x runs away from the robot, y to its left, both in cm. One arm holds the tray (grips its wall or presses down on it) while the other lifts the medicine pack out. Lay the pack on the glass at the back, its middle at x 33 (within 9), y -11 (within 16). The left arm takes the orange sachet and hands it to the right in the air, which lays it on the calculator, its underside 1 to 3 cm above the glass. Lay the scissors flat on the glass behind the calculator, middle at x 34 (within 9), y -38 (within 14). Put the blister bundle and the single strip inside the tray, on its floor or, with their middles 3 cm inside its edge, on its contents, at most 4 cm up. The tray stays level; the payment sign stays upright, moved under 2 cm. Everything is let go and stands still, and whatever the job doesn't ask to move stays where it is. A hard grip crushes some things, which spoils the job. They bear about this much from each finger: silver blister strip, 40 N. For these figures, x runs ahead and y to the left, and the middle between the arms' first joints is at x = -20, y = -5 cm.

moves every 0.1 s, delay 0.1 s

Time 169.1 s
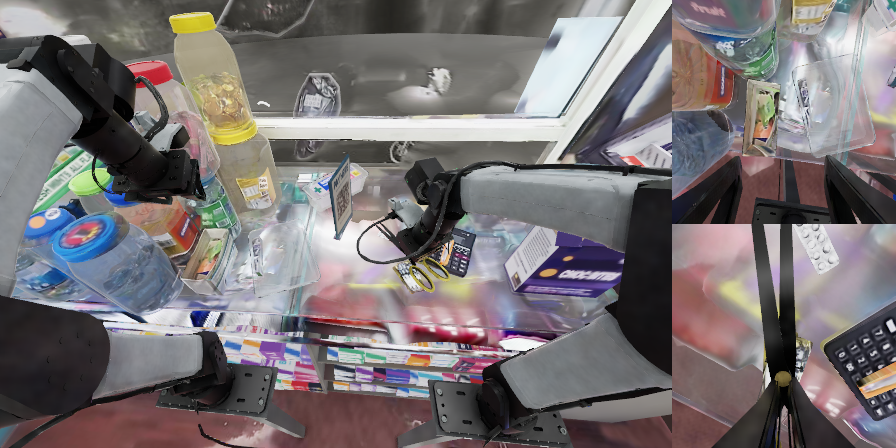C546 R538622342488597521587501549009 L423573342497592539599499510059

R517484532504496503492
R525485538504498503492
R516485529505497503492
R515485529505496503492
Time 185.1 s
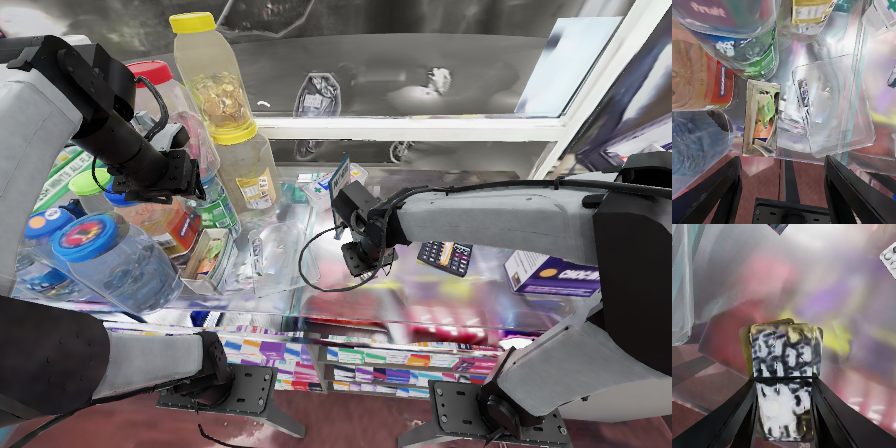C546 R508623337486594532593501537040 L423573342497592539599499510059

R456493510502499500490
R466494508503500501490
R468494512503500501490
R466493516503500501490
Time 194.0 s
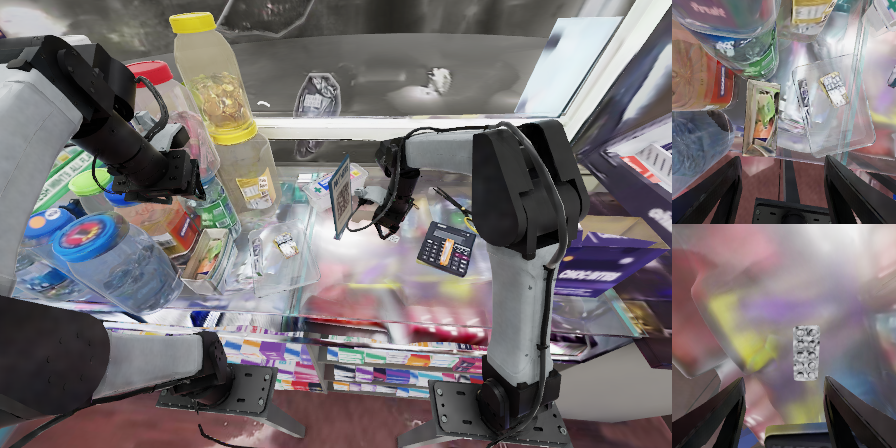C546 R527628368489599504553502585058 L423573342497592539599499510059

R506491515
R506492516501500502500
R507492515
R505492513502500501500
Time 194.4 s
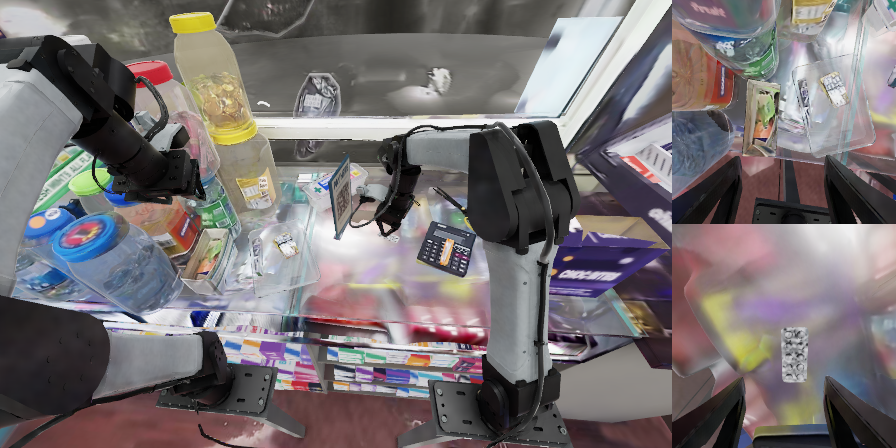C546 R529628371489599503551503586058 L423573342497592539599499510059

R504491510
R503490508
R503490508
R503490507
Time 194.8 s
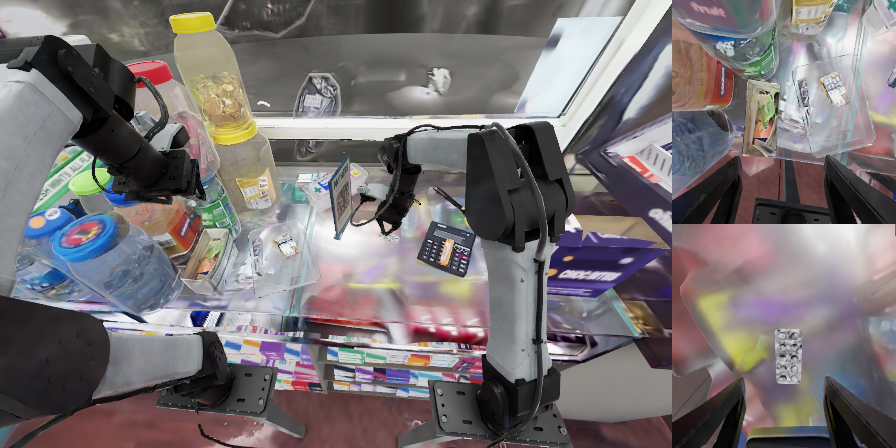C546 R529628372489599503551503586058 L423573342497592539599499510059

R503490507
R502492506
R502495504
R500496502
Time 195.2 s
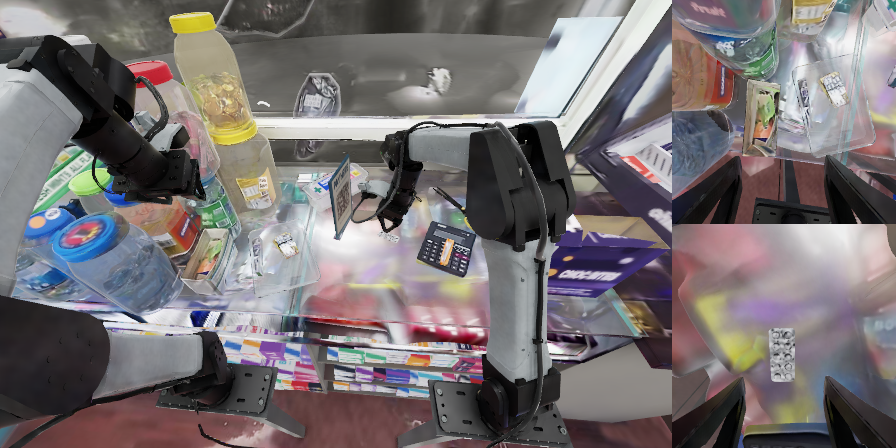C546 R530627373489599505551502586058 L423573342497592539599499510059

R500498501
R499499500
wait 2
R501505497500500501496
R502512495
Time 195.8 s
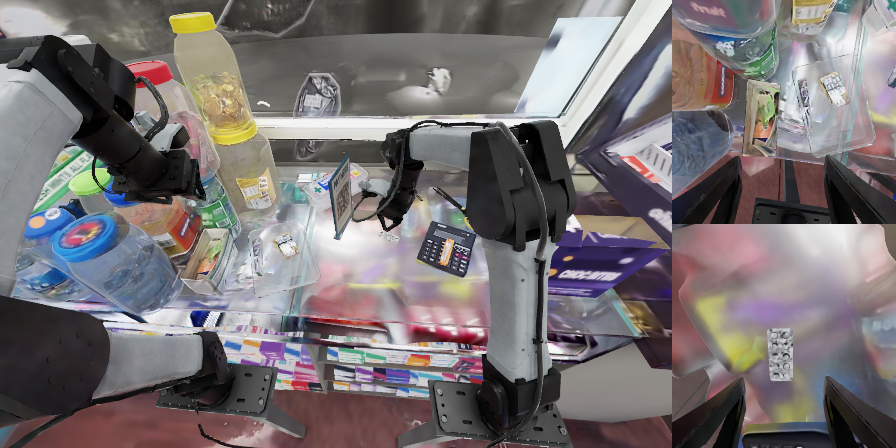C546 R530626374488599505551502586058 L423573342497592539599499510059

R502520493
R503524490
R502523492
R502522492
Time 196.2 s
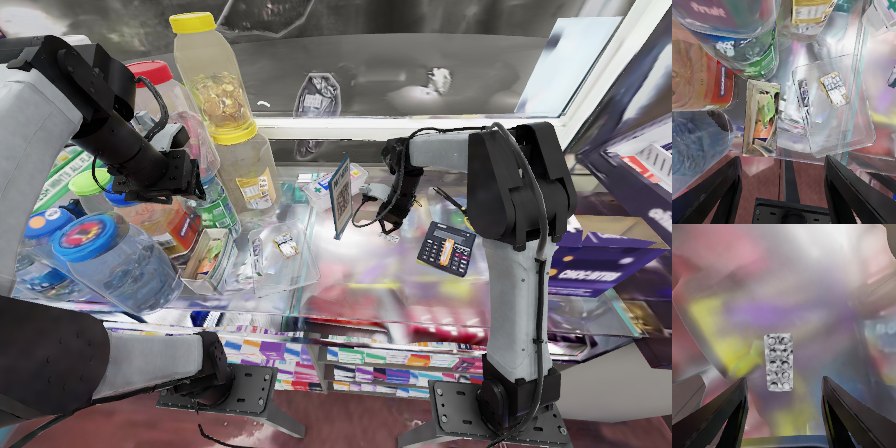C546 R530631374487599506551501586055 L423573342497592539599499510059

R502518492497501499500
R502519491496501499500
R502520491496501499500
R502522491496501499500
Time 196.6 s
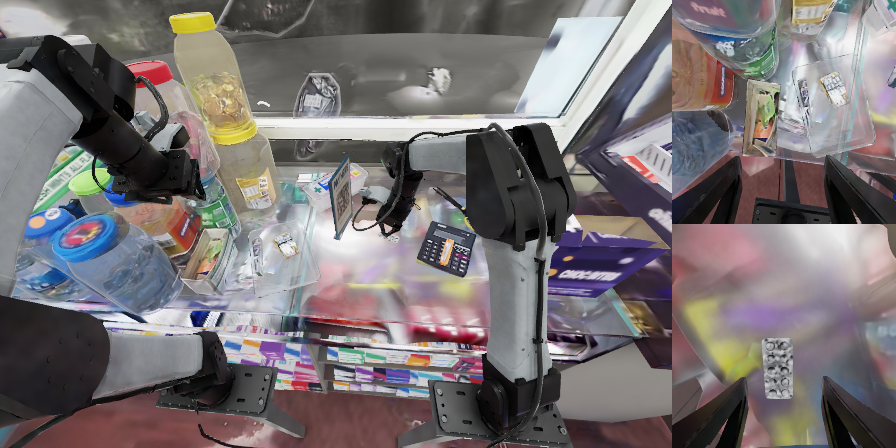C546 R530633374487599507551500586055 L423573342497592539599499510059

R502522490496501499500
R502522490497500499500
R502520490497500499500
R503517490496501499500
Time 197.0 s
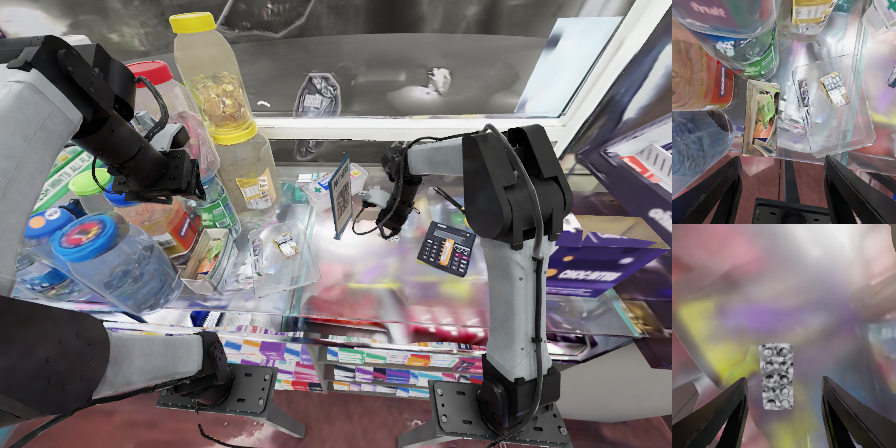C546 R530635374487599508551500586055 L423573342497592539599499510059

R502514491496501499500
R502513491496501499500
R502512491497501499500
R502512492497501499500
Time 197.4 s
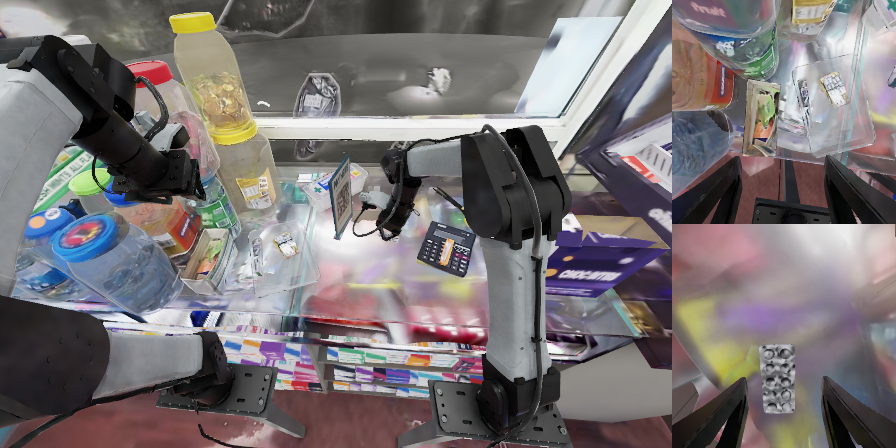C546 R530637374487599507551501586055 L423573342497592539599499510059

R502510493497500499500
R501506496
R501504497
R501504497
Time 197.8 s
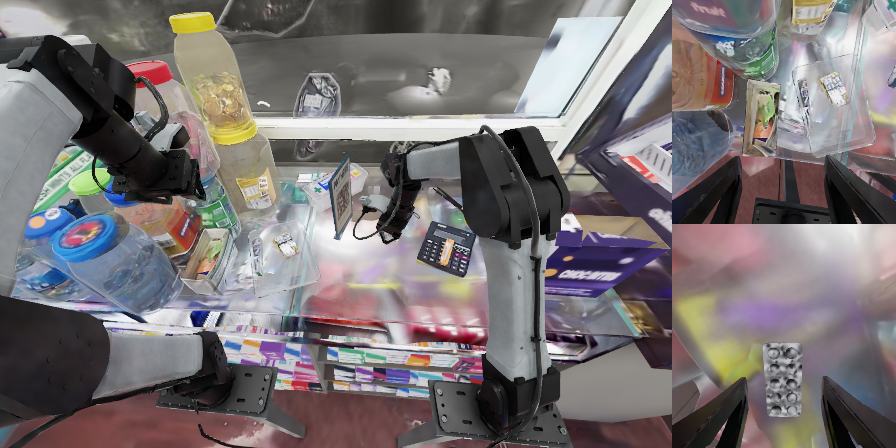C546 R530639372488599505551502586055 L423573342497592539599499510059

R501504497
R501504497
R501504497
R501504497
R501504497
R501504497
R501504497
R501504497
R501504497499500499495
R501504497499500499495
R500503497499500499490
R500503496498500500490
R500503496498500500490
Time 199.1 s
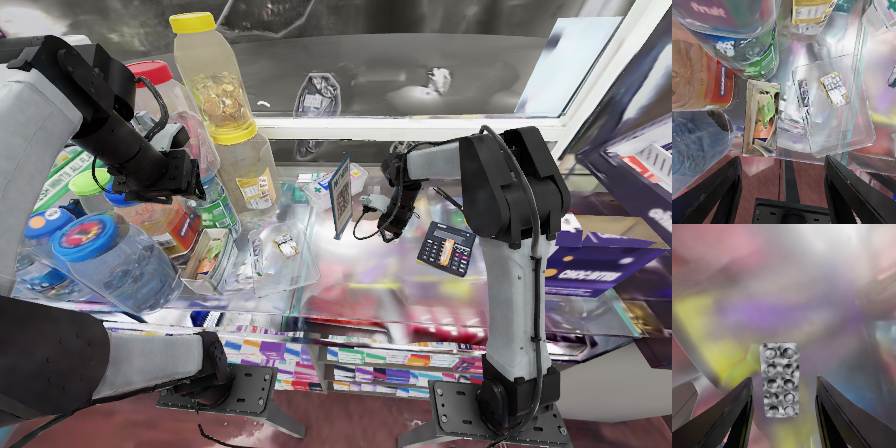C546 R531639373488599506552501586045 L423573342497592539599499510059

R500503496498500500490
R500503497498500500490
R500503497498500500490
R499503498499500500490
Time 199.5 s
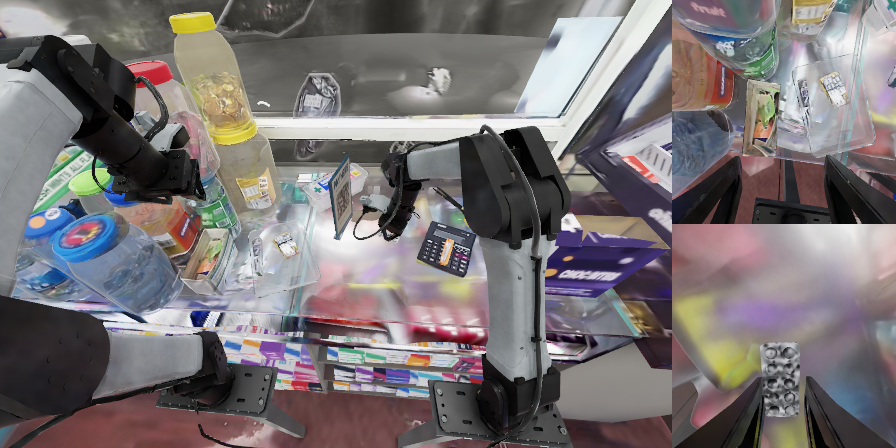C546 R531639373488599506552501586030 L423573342497592539599499510059

R499503498499500500490
R499503498499500500490
R499503498499500500495
R499503498499500500495
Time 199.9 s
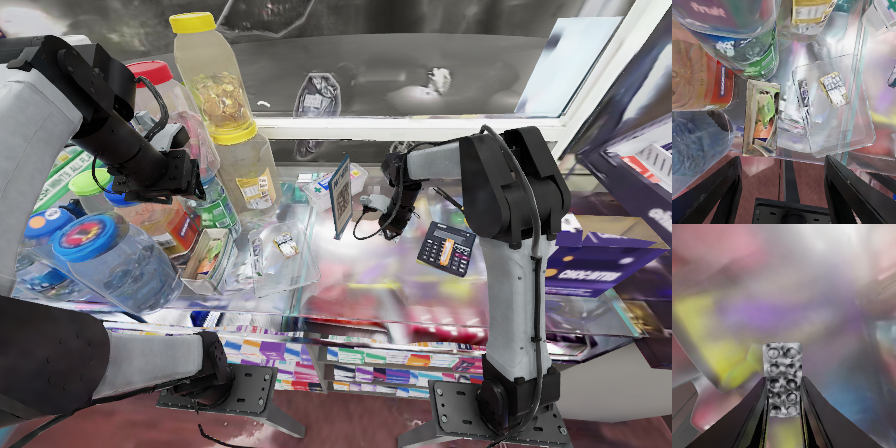C546 R531639373488599506552501586025 L423573342497592539599499510059

R498484502502500500495
R497465507505500501505
R498449494505500501500
R498433485507500502500
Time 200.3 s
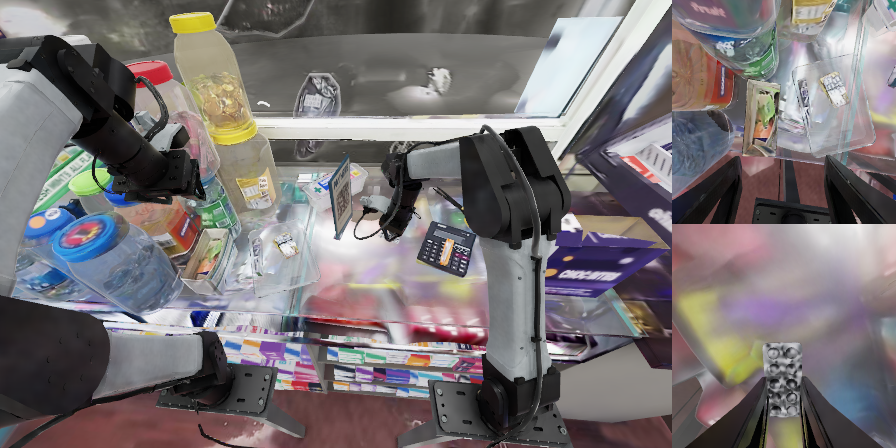C546 R531638370489599502552504586025 L423573342497592539599499510059

R491434480511500502500
R485444477512500503500
R480460470509500502500
R480472467507501501500
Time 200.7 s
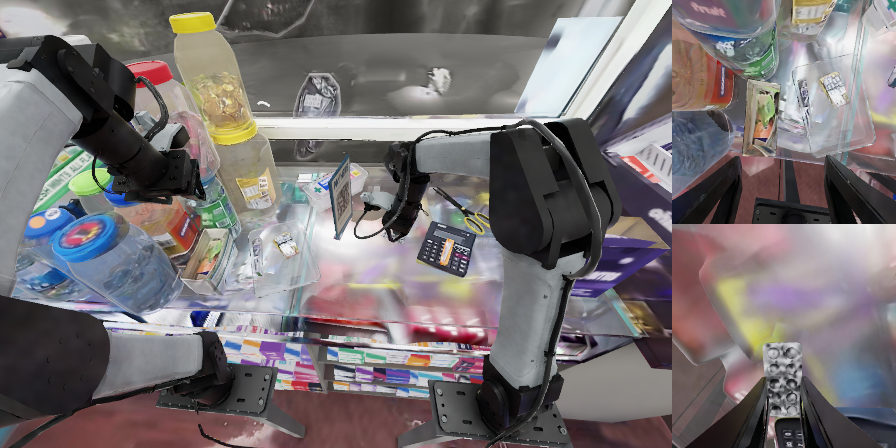C546 R530627360488599502551504586025 L423573342497592539599499510059

R481473469508502501500
R480472472509502502500
R477472476510502502500
R473474478510502502500
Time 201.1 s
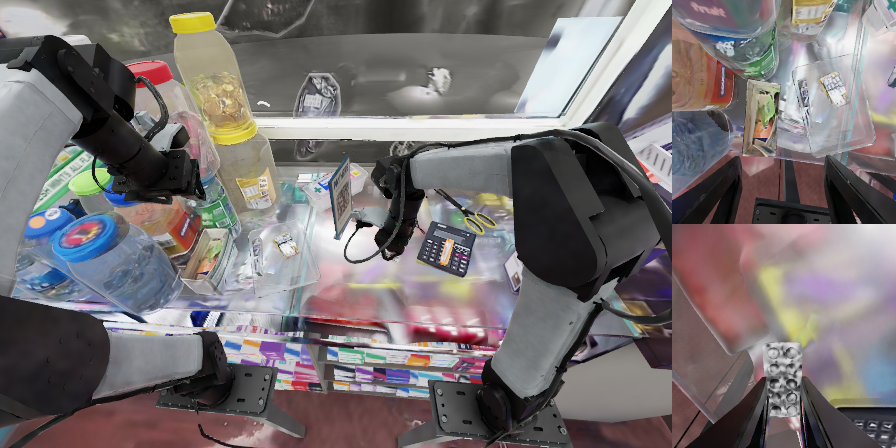C546 R524626345489599499551506586025 L423573342497592539599499510059

R471475479509503502500
R465476485509503502500
R461477493509504502500
R457477497509504502500
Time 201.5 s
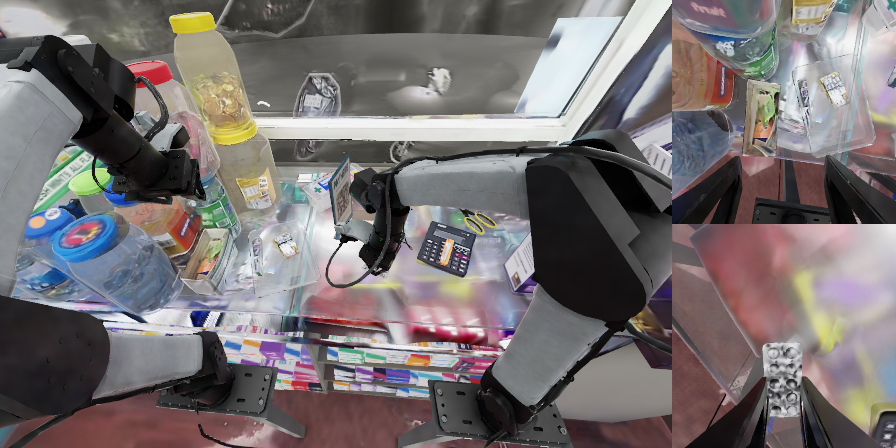C546 R515625334490600499549506587025 L423573342497592539599499510059

R454477508509504503500
R451478517509504503500
R451480520508504503500
R450480521507503503500
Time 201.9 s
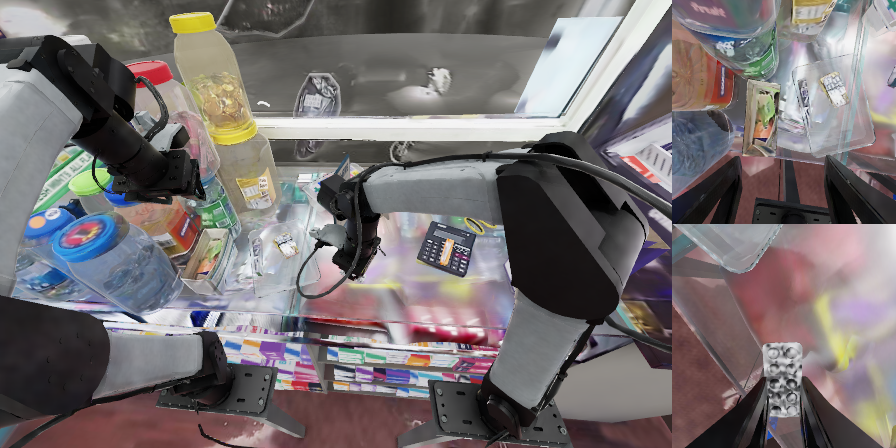C546 R501625333490600500550505586025 L423573342497592539599499510059

R449479522507503503500
R448479523508502504500
R463479520508502504500
R463478519508502504500
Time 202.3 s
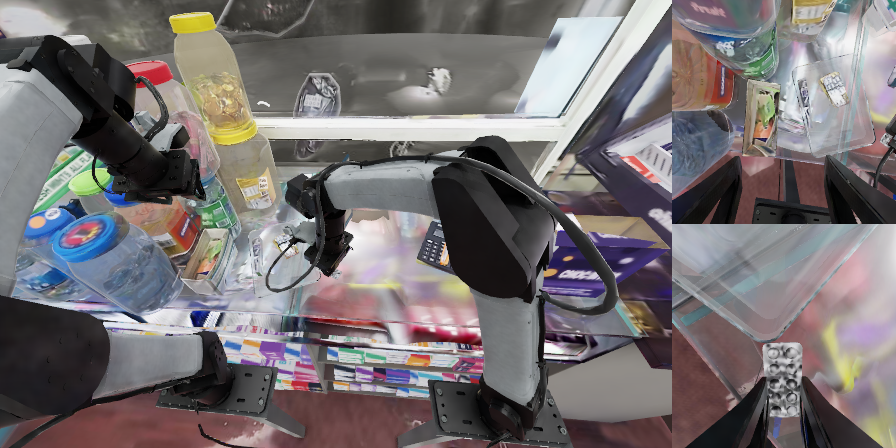C546 R487626336491600500551505586025 L423573342497592539599499510059

R459477520507502504500
R449478522508501504500
R461480516507501504500
R466489516507501504500
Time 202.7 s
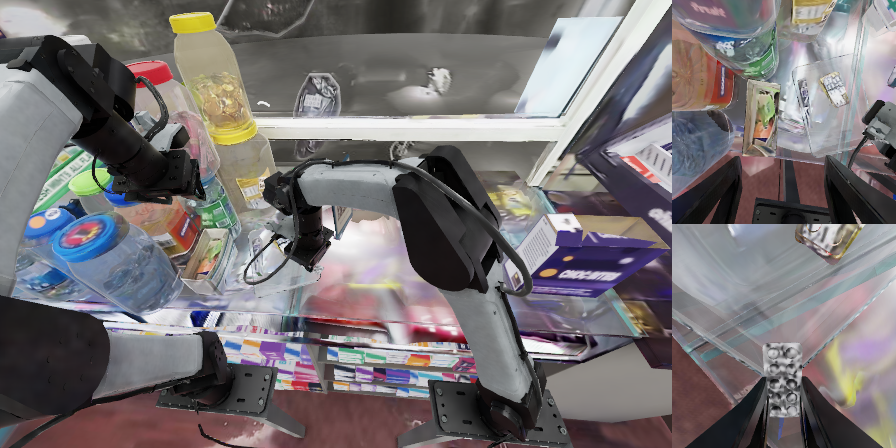C546 R476626339492600499551505586025 L423573342497592539599499510059

R469495517507501504500
R468499518507501504500
R472497514507500504500
R478494513508500505500
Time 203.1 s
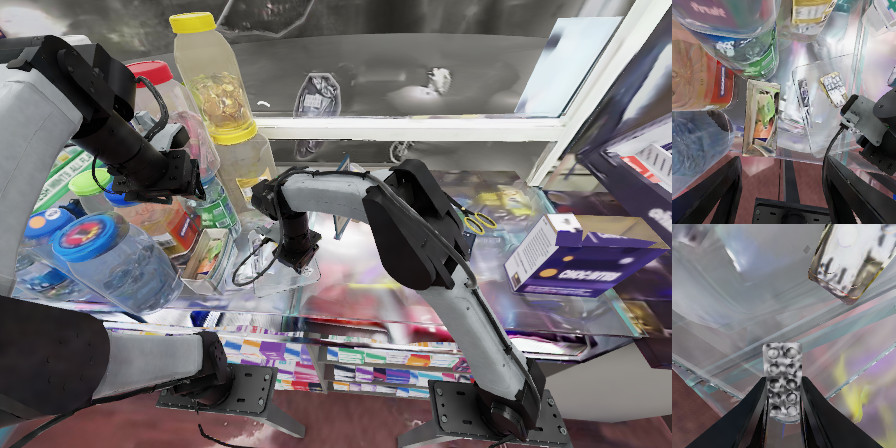C546 R471631341493600498552505585025 L423573342497592539599499510059

R482491513508500506500
R485490512508500505500
R489493509506500503500
R491495508506500503500
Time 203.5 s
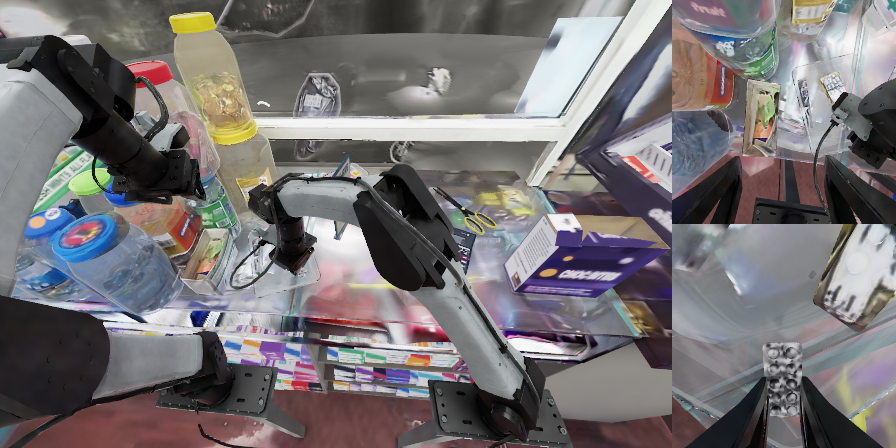C546 R467635342492600500552505585025 L423573342497592539599499510059

R491496507506500503500
R493495506506500502500
R493495506505500502500
R493494506505500502500
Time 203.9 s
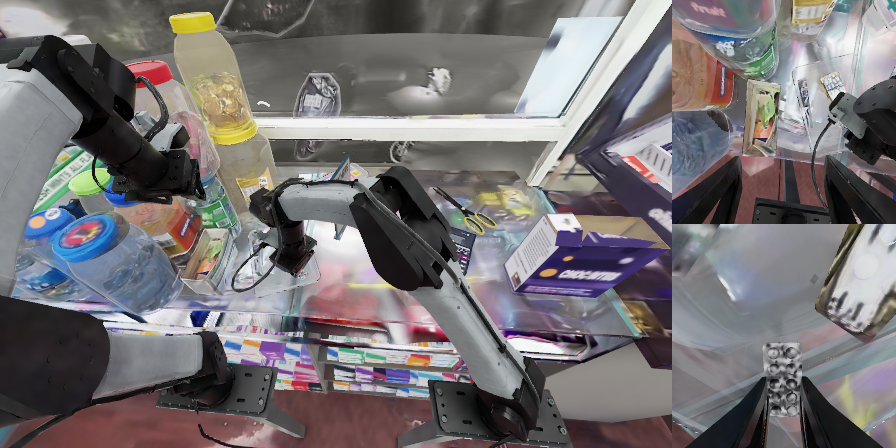C546 R467638343491600501552504585025 L423573342497592539599499510059

R493494505505500501500
R494493505505500501500
R494493505505500501500
R494493505504500501500
R495493504504500501500
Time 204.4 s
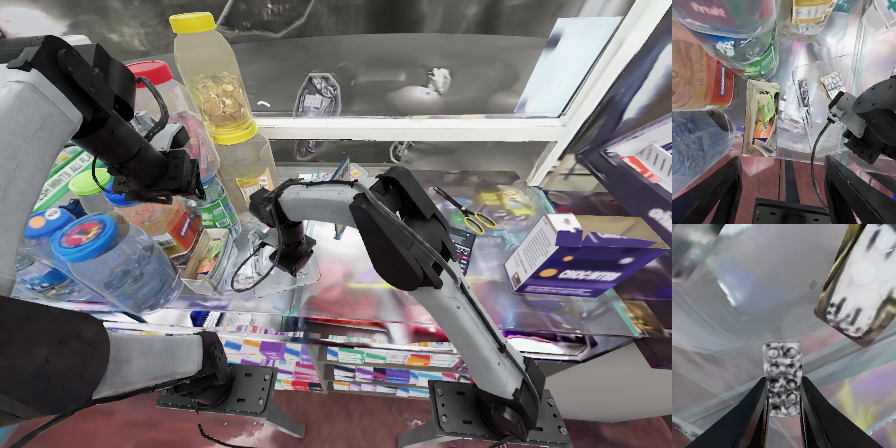C546 R466638343490599501552504585025 L423573342497592539599499510059

R495493504504500501500
R495493504503500501500
R497494503
R497494504
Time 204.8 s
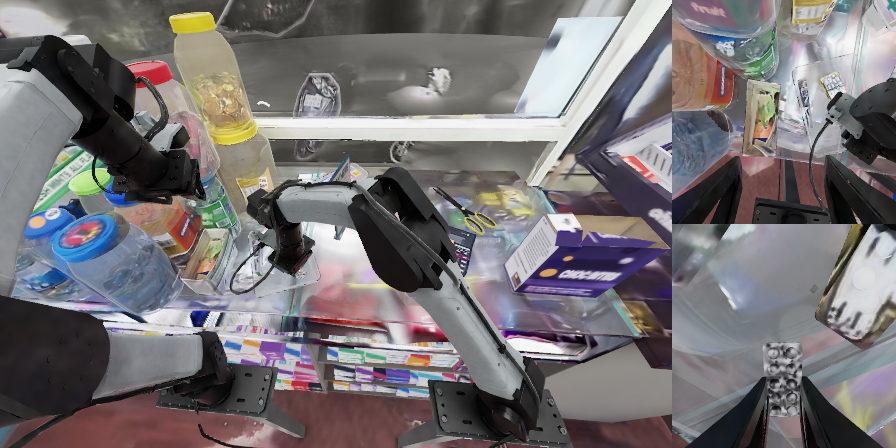C546 R466638343491600503552502585025 L423573342497592539599499510059

R497494503
R497494503
R497494503
R497494503
R498496502
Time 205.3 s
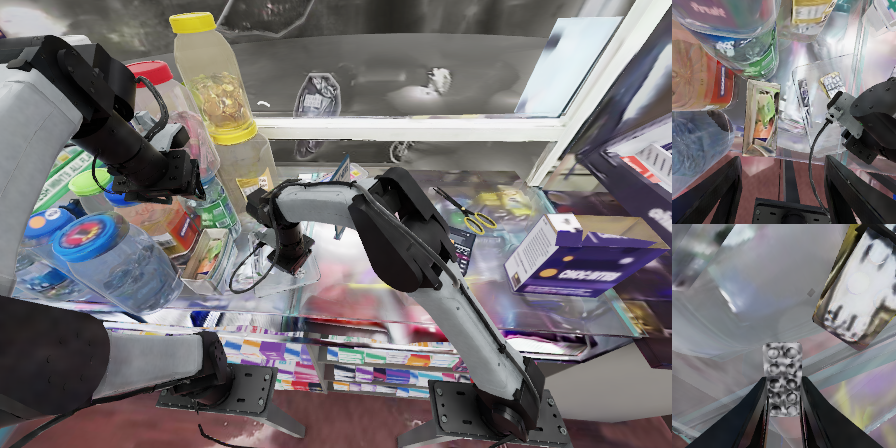C546 R465637344490599504552501585025 L423573342497592539599499510059

R500498500
hold
hold
hold
R501500499500500500518
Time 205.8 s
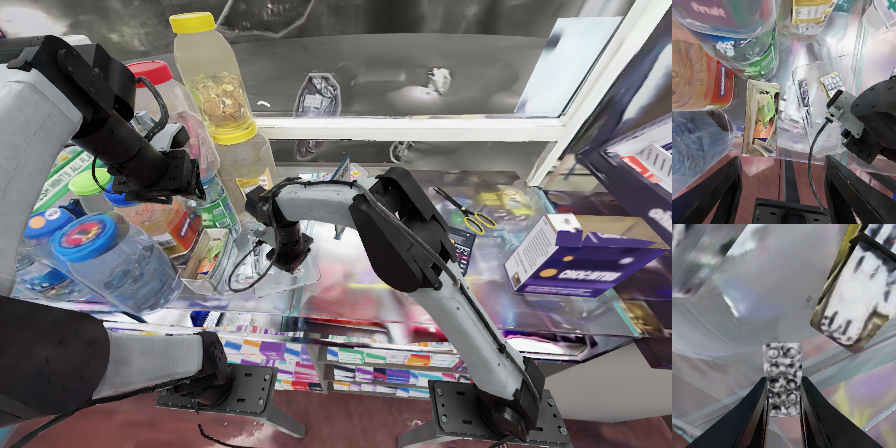C546 R464636344489599505552501585025 L423573342497592539599499510059

R501500500500500500518
R501500499500500500511
hold
hold
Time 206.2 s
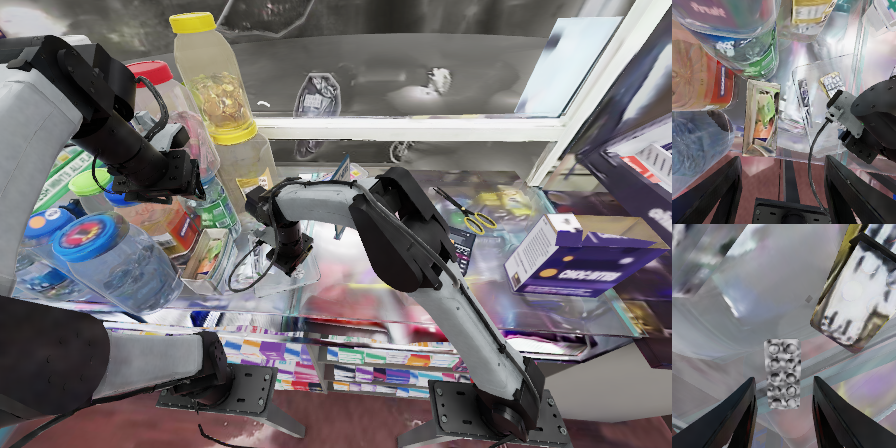C546 R464636344489599505552501585042 L423573342497592539599499510059

hold
R494485505502500503500
R487471510505500506500
R491450509507506508500
R496434506509511508500
R515430499511516508500
R528432495513519509500
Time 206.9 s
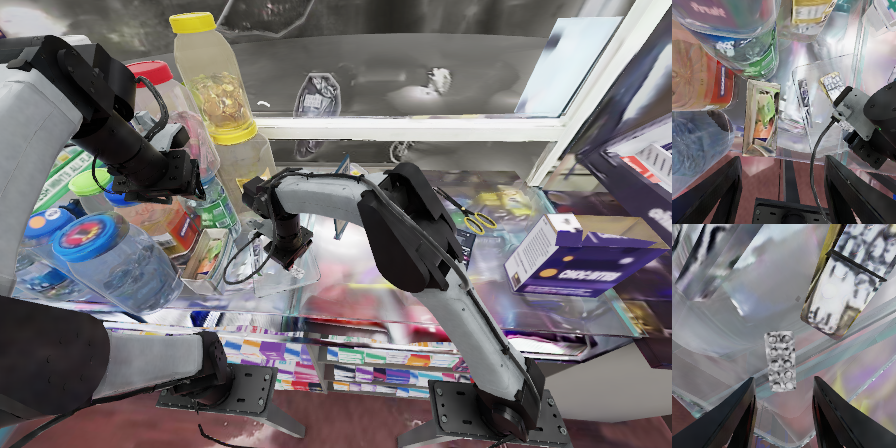C546 R465628345487599509557500582043 L423573342497592539599499510059

R538448490511518507500
R541465490508517505500
R539478492506515503500
R539481492505515502500
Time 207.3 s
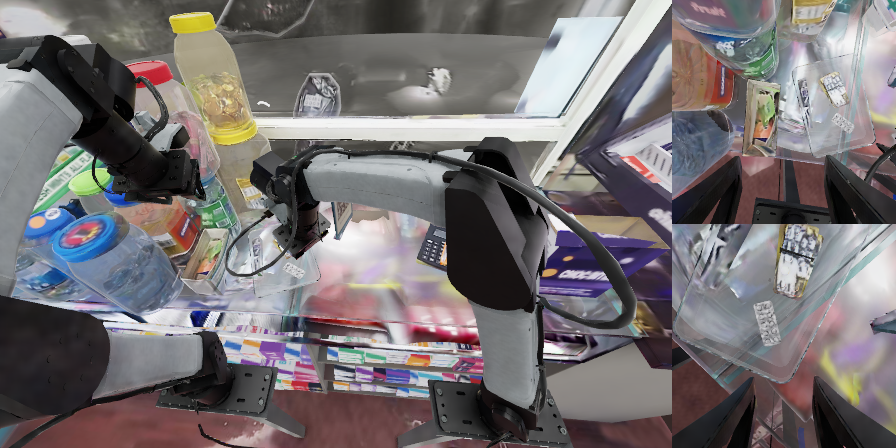C546 R475612341482596522570497572043 L423573342497592539599499510059

R540478494506515503500
R539476496507515504500
R540475497508515504500
R541476496508515503500
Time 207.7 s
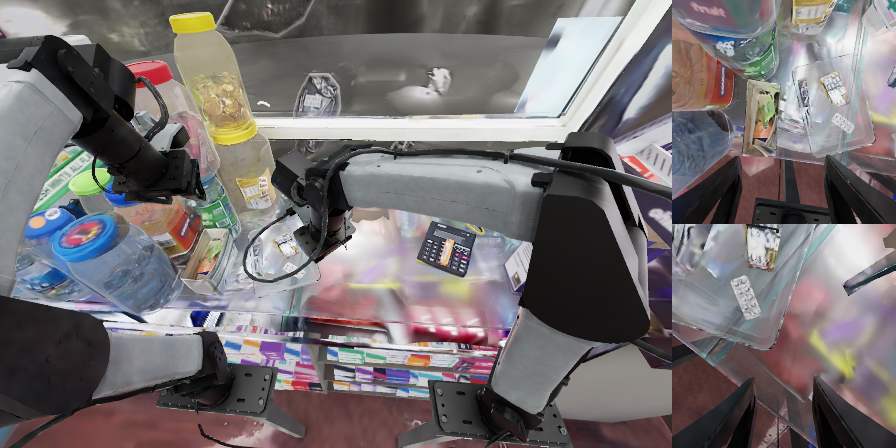C546 R487607336484595528579495562043 L423573342497592539599499510059

R540478496507515503500
R541478495507515503500
R542480494506515503500
R540482494506514502500
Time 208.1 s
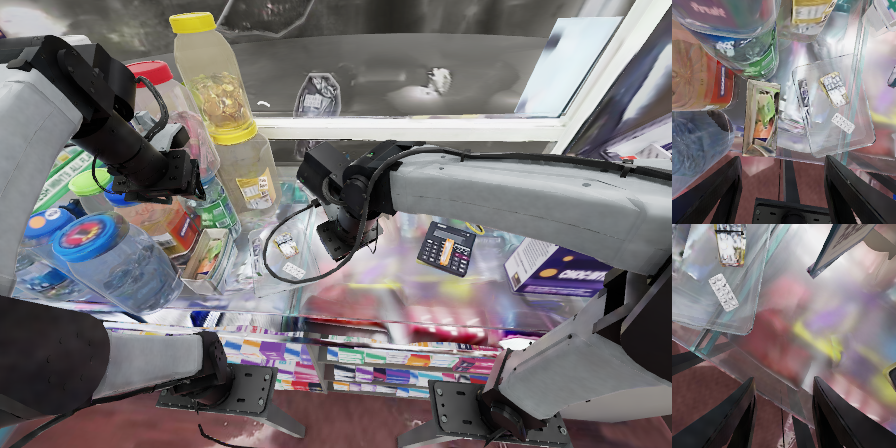C546 R499600333484592536586495550043 L423573342497592539599499510059

R529486497505511501500
R525489498504509500500
R524492498503508500500
R524492498503508500500
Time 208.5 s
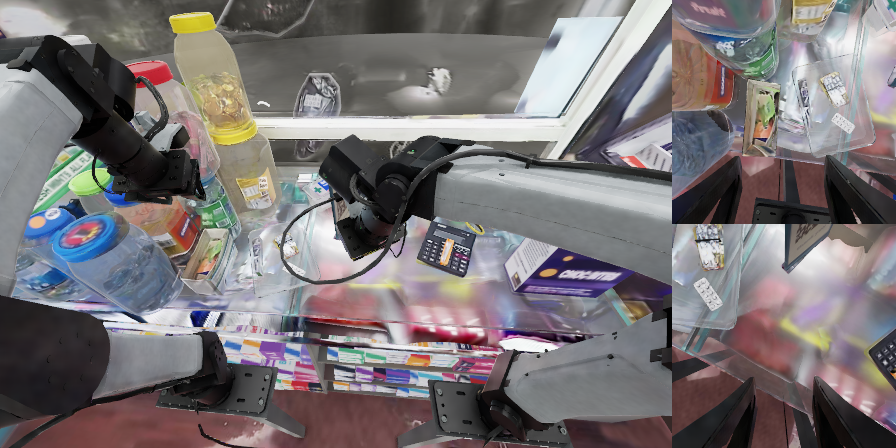C546 R507596331486590541590495542043 L423573342497592539599499510059

R521491498503507500500
R518493499503506500500
R517495499502506500500
R516496499502505499500
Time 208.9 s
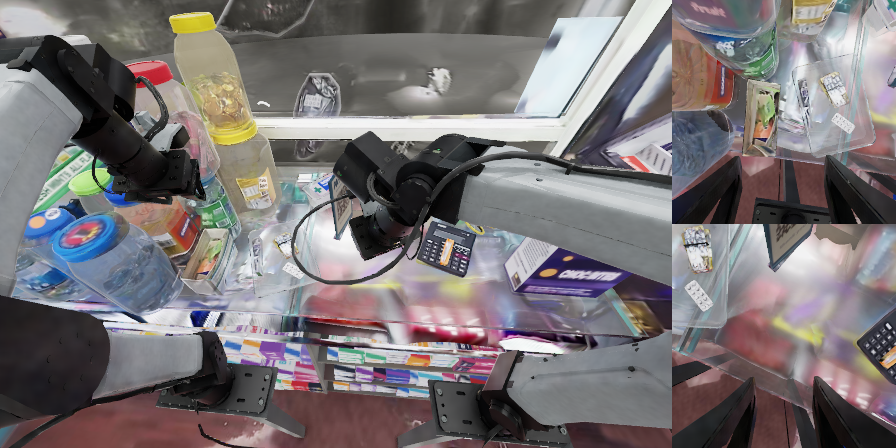C546 R512593330487589544593495537043 L423573342497592539599499510059

R515495499502505499500
R514495499502505499500
R514496500502505500500
R511497501502504500500
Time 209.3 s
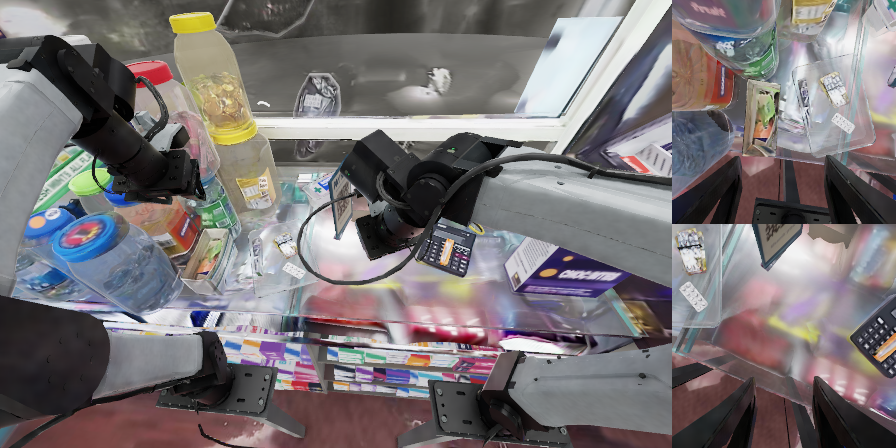C546 R515592329488588546594495534043 L423573342497592539599499510059

R509498501501503499500
R507499501
R507499501
R506499502
R506499502
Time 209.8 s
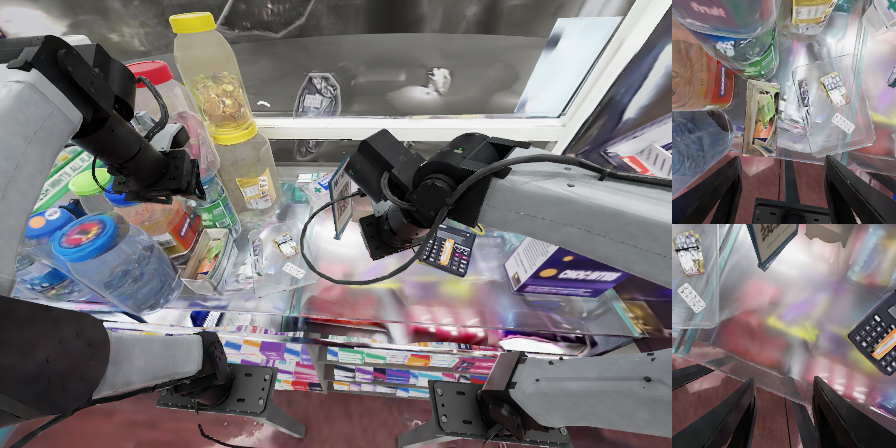C546 R516592329489588546595495532043 L423573342497592539599499510059

R505499501
R504499501
R502499500
hold
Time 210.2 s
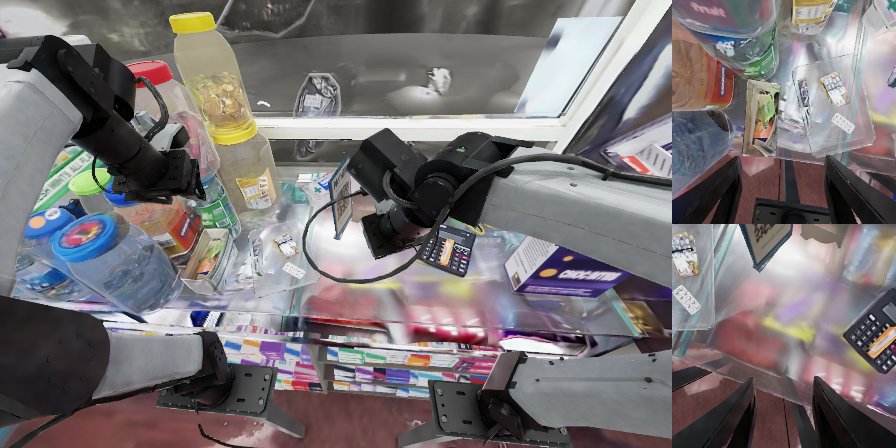C546 R517592329490588547595494531043 L423573342497592539599499510059

hold
hold
hold
hold
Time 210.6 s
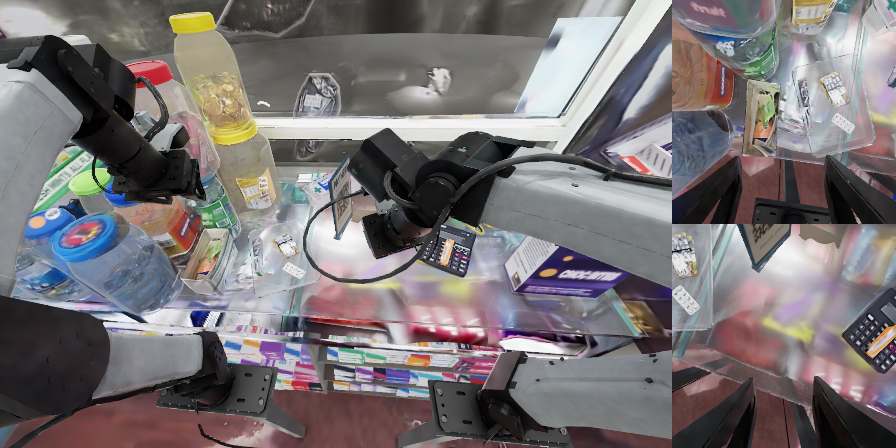C546 R518592329490588547595494531043 L423573342497592539599499510059

hold
hold
hold
hold
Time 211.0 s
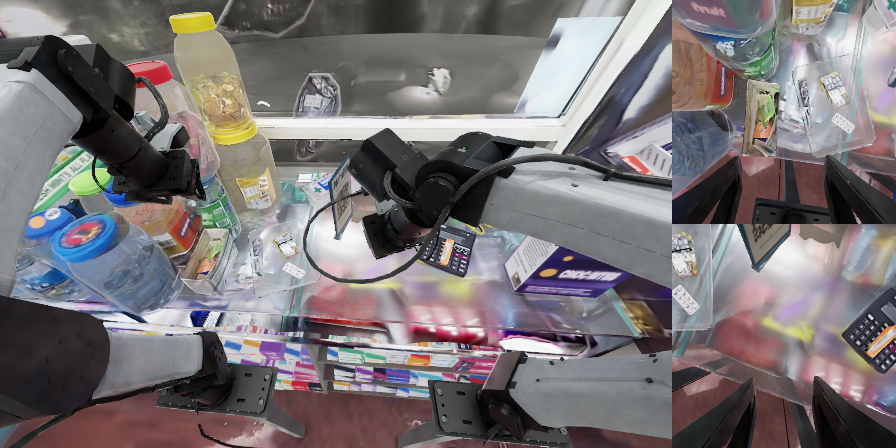C546 R518592329490588547595494531043 L423573342497592539599499510059

hold
hold
hold
hold
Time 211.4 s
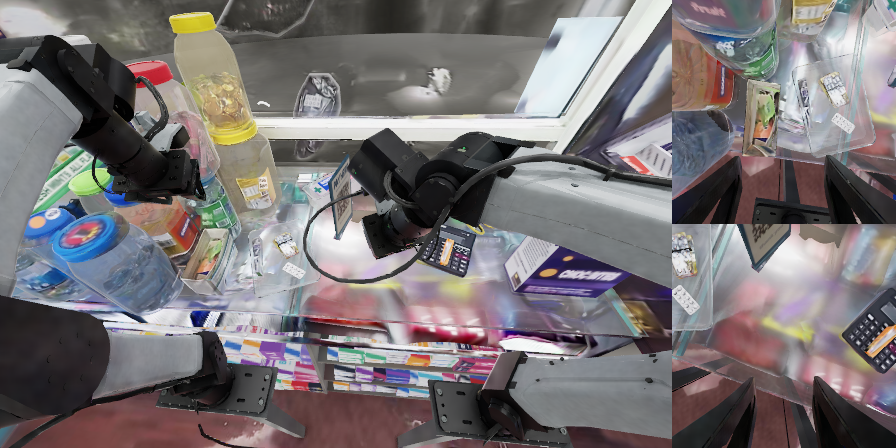C546 R518592329490588547595494531043 L423573342497592539599499510059

done
